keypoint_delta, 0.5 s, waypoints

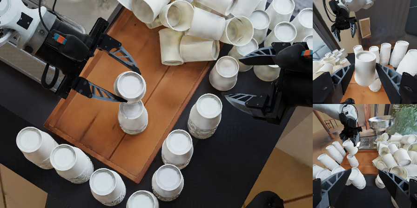R 141 771 263, -77 57 27, 42 15 89, 70. L -52 796 265, 81 44 -39, -49 16 -85, 49. Camera 959, 0 96 28, 100 0 0

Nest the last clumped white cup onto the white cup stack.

R500500500498498497502500505 L493513487515479504503490502
